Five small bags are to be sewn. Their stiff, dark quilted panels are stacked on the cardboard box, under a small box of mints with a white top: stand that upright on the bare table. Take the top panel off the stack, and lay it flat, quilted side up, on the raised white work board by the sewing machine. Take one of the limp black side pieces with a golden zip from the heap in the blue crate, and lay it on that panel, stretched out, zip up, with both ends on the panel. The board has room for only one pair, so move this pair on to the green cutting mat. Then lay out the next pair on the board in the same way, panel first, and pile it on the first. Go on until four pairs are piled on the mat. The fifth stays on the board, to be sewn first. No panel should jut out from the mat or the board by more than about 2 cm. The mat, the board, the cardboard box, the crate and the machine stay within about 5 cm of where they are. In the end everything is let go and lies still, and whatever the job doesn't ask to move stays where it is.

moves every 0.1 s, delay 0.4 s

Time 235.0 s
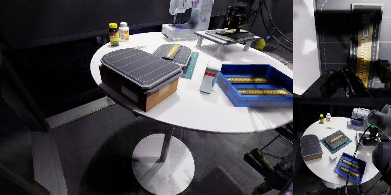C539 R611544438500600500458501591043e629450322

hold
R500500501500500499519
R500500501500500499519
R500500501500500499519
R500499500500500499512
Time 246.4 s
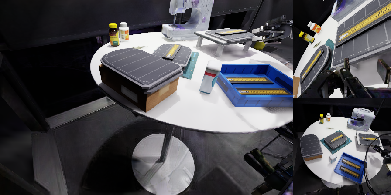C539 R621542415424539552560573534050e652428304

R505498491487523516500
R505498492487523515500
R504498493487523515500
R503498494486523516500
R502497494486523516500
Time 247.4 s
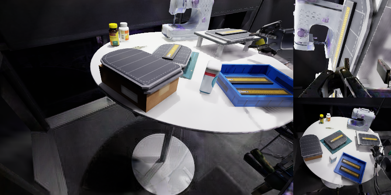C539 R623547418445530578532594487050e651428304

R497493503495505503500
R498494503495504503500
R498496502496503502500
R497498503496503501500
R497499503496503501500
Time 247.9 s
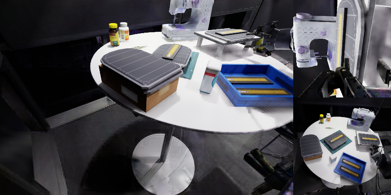C539 R621547421456530584517595475050e648428304

R497500502496503501500
R498500500496502501500
R499501498496502501500
R500501496496502501500
R500500495496502501500
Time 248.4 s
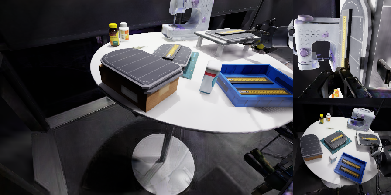C539 R620546423457530585516595475050e648429305

R500500495496502501500
R500498496496502501500
R500496497
R501495497
R501495498
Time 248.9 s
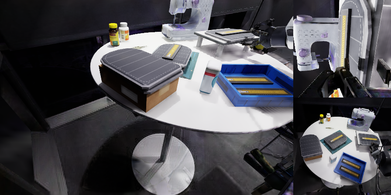C539 R619547424457531585516595473050e647429305

R501496498
R500498497
R500500497
R500501497
R500501497
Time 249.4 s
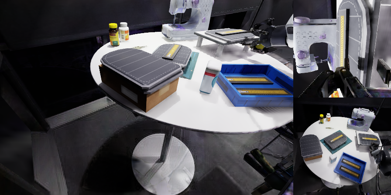C539 R619547424458533584515594470050e647429305

hold
hold
hold
hold
hold
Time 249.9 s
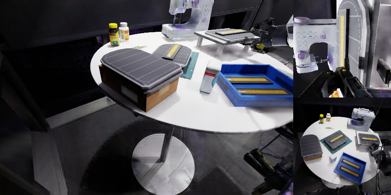C539 R619546423458533584515594470050e647428304

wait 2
R499500501
R499499502
R499499502501500500460
R499499502501500500460
R499500502501500500460
R500500501501500500464
R500500501501500500474
R500499503501500500484
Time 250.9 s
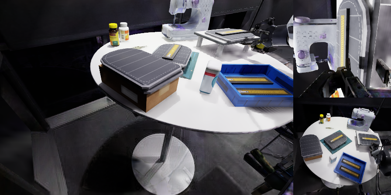C539 R619546423458533584515594470042e647428304

R500499503501500500487
R500499503501500500487
R500499503501500500487
R500499503
R500499503
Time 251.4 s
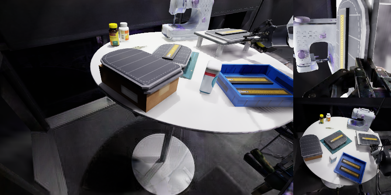C539 R619546423458533584514594470014e647428304

R500499502
R500500502
R500492502
R500484502
R500477502
R500473501
R500480497
R500489495497500500490
R501497493496500500490
R501502492495500500490
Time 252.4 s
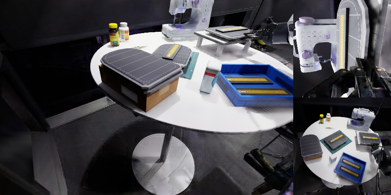C539 R619543424458531585514595472014e647427303

R501504491495500500490
R501504491495500500490
R500502493496500500490
R499500494
R499499496
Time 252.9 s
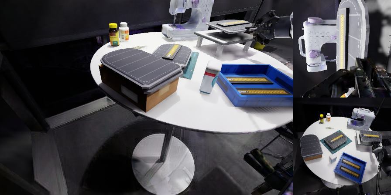C539 R619538425458529586515596474014e647426300

R499499497
hold
hold
hold
hold
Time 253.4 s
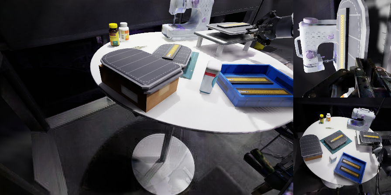C539 R619538423458533585515594471014e646425299

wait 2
R489499497500496500490
R477498492500493500490
R465496488499490500490
R458495484499488500490
R455493482499487499490
R454493481499488499490
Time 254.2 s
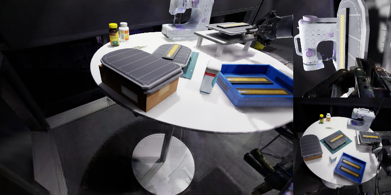C539 R618538422457533584516594471014e646425299

R455493481499488499490
R455494481499488499490
R469496487499492499490
R469497487499492499490
R467498486499492500490
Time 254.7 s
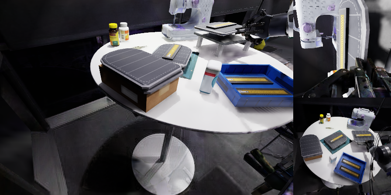C539 R602537417444535575521594473014e644424297

R460498484499490500490
R469498488499493500490
R467499488500492500490
R465499489500491499490
R460500487499489499490
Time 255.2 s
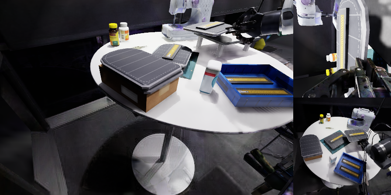C539 R587536411435536567525593475014e641423296

R468500492499492500490
R466503493499492500490
R464506494499491500490
R458510492499489499490
R467510497499492500490
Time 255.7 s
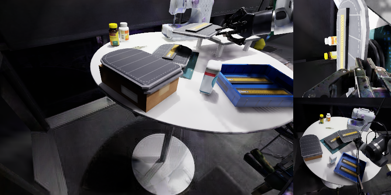C539 R574536405427537558529593477014e638423295

R466518498499491500490
R468523500498490500490
R468526500498489500490
R471523503499491500490
R477523505499493501490
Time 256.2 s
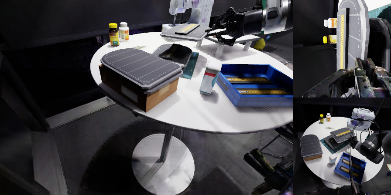C539 R561537399421538548533592481014e636424296

R483522506499495502490
R488521507499496502490
R490519507500497502490
R491516508500498503490
R492514508501498503490
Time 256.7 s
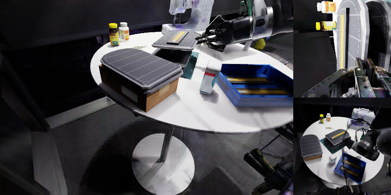C539 R553544396417541538538591484014e634428302

R493514508501499503490
R494514508
R495514508
R495511508502499502490
R496508508503499502490
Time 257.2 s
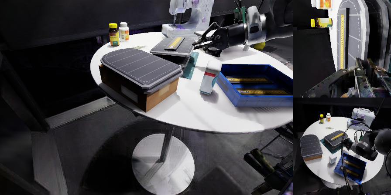C539 R551549396416542535538591483014e633431306

R496506508503499502490
R496504508503499502490
R496504508503499502490
R496504508503499502490
R497505506
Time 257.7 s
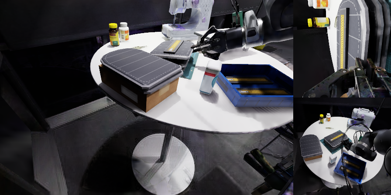C539 R551552396416542534538591482014e633433308

R498505504
R498503503
R499500502
hold
hold
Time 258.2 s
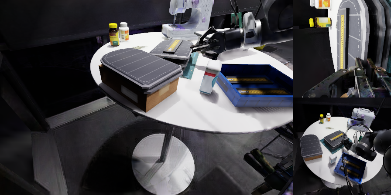C539 R550552397415540534537592484014e632434309

hold
hold
hold
hold
R501499499
R501499498
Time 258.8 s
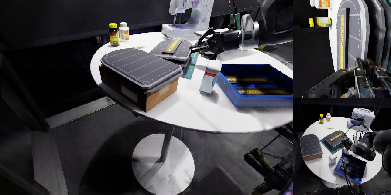C539 R550553398414539534536592485014e632435310

R501499498
R501499498
R501499498
R501499498
R501499498
R501499498
R501499498
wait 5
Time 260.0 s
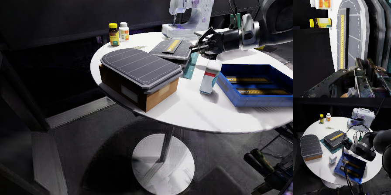C539 R550553398415539534536592485014e632435310

hold
R499500501500500500514
R499500501500500500513
R499500501500500500513
hold
hold
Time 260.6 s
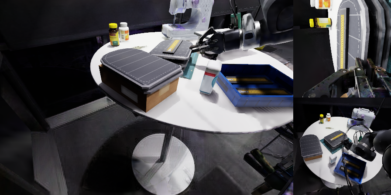C539 R550553397415539534536592485014e632434310

hold
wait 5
R500502500498500496500
R500502500497500492500
R504501498496500492500
R507498496496499493500
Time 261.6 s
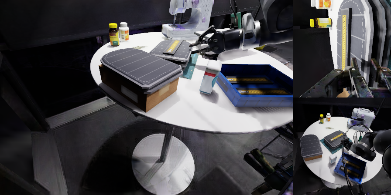C539 R550552397415539534536592485027e632434309

R513496493497499495500
R519496492497499497500
R521493488498495496500
R523489485498491495500
R520486483498486492500
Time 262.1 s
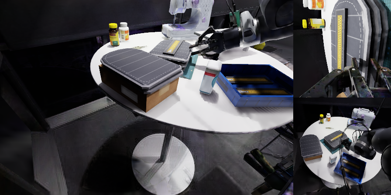C539 R551554397418547534543588483027e631433308

R517483482497482490500
R513483480497479488540
R511484479497478487540
R508485478497479487540
R507487478498480487540
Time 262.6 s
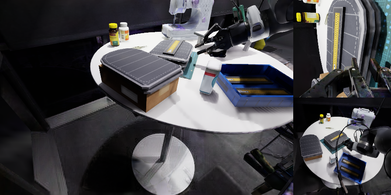C539 R556552395420554527552584487027e632430305

R505491481498483489536
R504493484497487492526
R503497489513475495517
R504500492529462497507
R504501494540453499500
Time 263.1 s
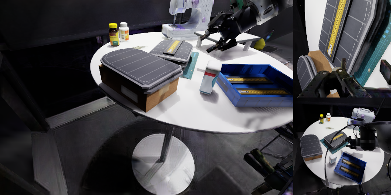C539 R559546390426567507568573504064e633427300

R504502494532462500500
R504501495535459500500
R504501494540453501500
R504501494547446501500
R504501495550443501500
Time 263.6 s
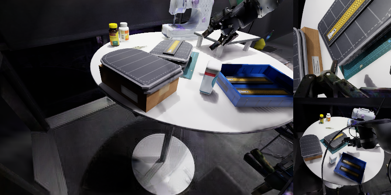C539 R559544388431572502564561547086e633425298

R504501495550443501500
R504502495536457501500
R504502494536456501500
R504503494540452501500
R504503494547446501500
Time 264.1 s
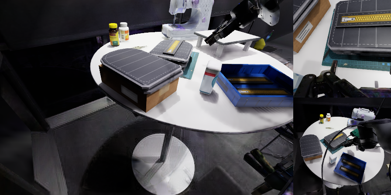C539 R559544388431572502526523594086e633425298

R504503495550443501500
R504504495551441501500
R504505494552441500500
R504505494552441500500
R504506495553441500500
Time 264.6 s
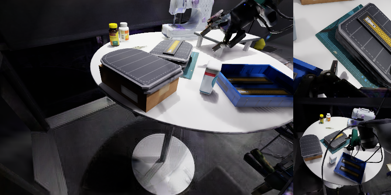C539 R559544388431572502462461584086e634425298

R505507495553441500500
R506508496552442500500
R507509496538457499500
R507507494522470497500
R507505491511480494500
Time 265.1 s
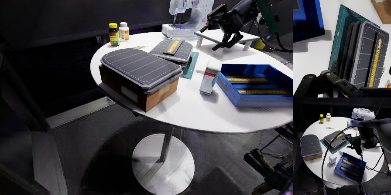C539 R558543387430571501429430500086e636425298

R505501486506481489500
R504496482504479486500
R501491479504479483500
R501488476503480482500
R501488475504481481500
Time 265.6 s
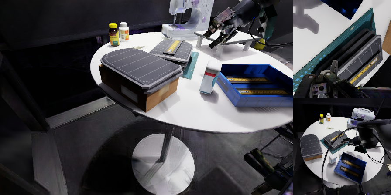C539 R559544386433574498440443444086e636425298

R503489474504481480500
R504491474506482480500
R504493474507482479500
R503494474508483480500
R503495473509483480500
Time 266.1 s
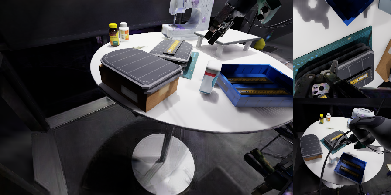C539 R557541379450586490448461424086e634423294

R503496472511484481500
R504497471513484481500
R503498471515484483500
R501498472516484484500
R499500473517484487500
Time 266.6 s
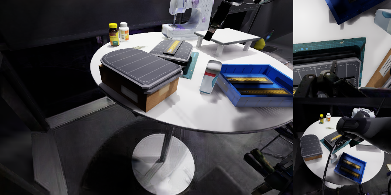C539 R552537371473596493462482409086e630421287

R498501473518484488500
R496502473519483490500
R494503473519483492500
R492504473519482494500
R491505474519482495500
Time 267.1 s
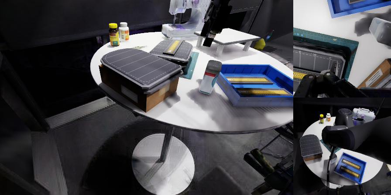C539 R547536361490599508483506402086e627418279

R489506475518481497500
R487507475517480498500
R484509475515479500500
R483511476514479500500
R481514477512478501500
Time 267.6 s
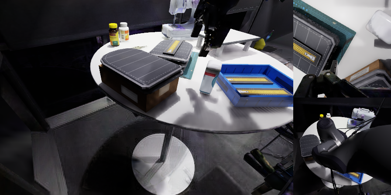C539 R538536351492595530509531405086e627417272

R478516478511477502500
R477520481508478502500
R478522485505480501500
R485519493503486500500
R485517498502489500500
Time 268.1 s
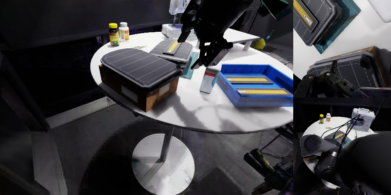C539 R528538340479587544535549420086e626417270

R484515501502490500500
R485514501502491500500
R486513502501492500500
R490512503501494500500
R491511505501495500500
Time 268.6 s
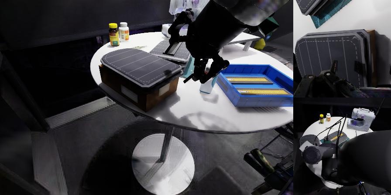C539 R521543333467584543550554432086e623418273

R492511505501495500500
R492511505501495500500
R492511504501495500500
R494510505501497500500
R496509506
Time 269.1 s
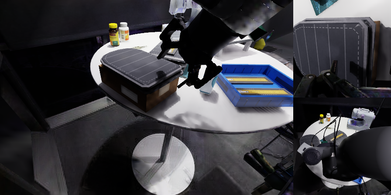C539 R517545330462583540557555439086e620420277

R498507507
R499506508
R500505508
R501505508
R501505507
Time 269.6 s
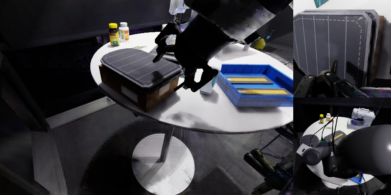C539 R514547329460583538560556443086e618421279

R500504505
R499502502
hold
hold
hold
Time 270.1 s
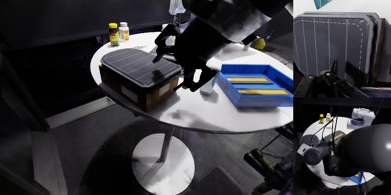C539 R514548331460583539560556443086e618422280

hold
hold
hold
hold
hold
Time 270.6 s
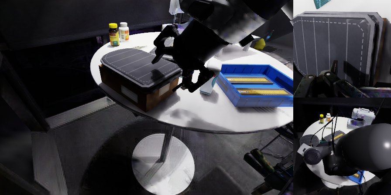C539 R514548331460583539560556443086e617422281

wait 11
R502501500
R502501500
R499507500
R495513501
R494518501
R493522501
R491519501
R490515502
R489510502
R489507502
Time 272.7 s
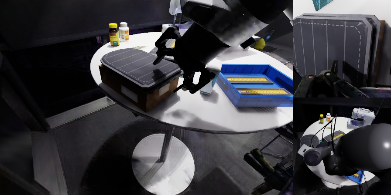C539 R515550331460583540560556443086e617423281

R490506502
R491506502
R497506497
R504505493
R511505488
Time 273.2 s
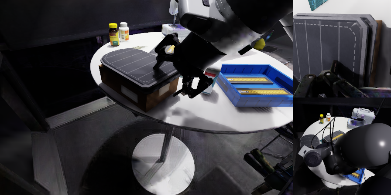C539 R515553331460583540560556443086e615424283

R516504484
R521504480
R525504477
R525504479
R525504479
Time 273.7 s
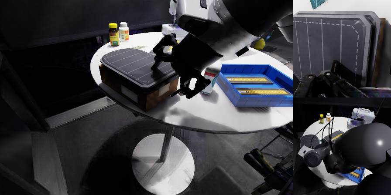C539 R513553331459582540559557443086e615424283

R524504480
R524504481
R521504483
R518504485
R516504487
